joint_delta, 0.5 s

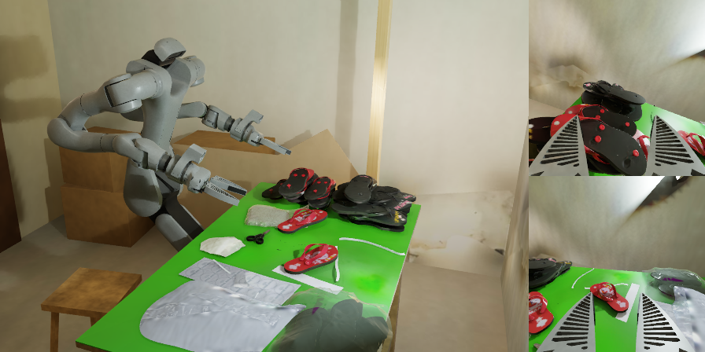R joints -141 2 14 -167 7 -26 13, 361 -244 228, 93 10 -36, 11 -99 1, 74. L joints 142 -18 -9 -168 -17 30 -11, 355 264 222, 93 1 -36, 13 -94 31, 119. Camera 965 -1667 859, -32 88 -34, 94 34 0

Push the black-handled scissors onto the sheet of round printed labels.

R648277638572567355702501
